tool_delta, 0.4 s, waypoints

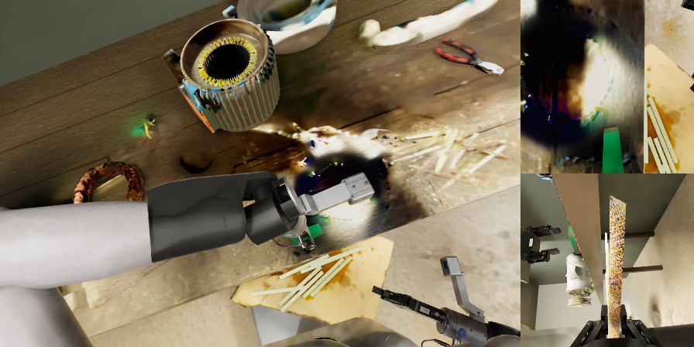R 160 766 -8, -92 6 39, 3 100 -8, 13. L -3 648 122, 16 99 6, 36 0 -93, 50. Camera 719, -15 91 38, 99 16 0

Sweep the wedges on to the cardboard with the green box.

R543515482506532497487 L500500500500500500501
